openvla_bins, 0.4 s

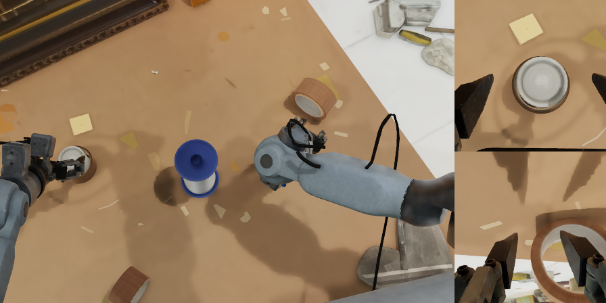R 209 -59 1225, 37 -26 89, -81 -56 17, 43. L -361 6 1126, 8 -29 95, 99 14 -4, 90. Camera 1190, 0 -31 -95

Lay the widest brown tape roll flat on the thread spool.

138 117 133 128 128 128 107 128 128 128 128 128 128 228
